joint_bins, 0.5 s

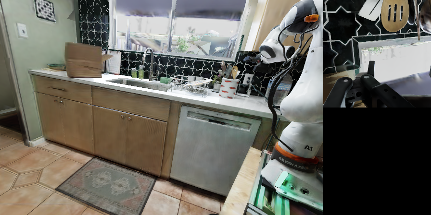R joints -29 5 -35 -105 118 156 -116, 673 371 336, 67 72 -18, -72 69 7, 76. Camera -715 111 284, 73 59 -33, 65 -75 10

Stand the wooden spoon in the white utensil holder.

129 128 127 128 128 128 127 221
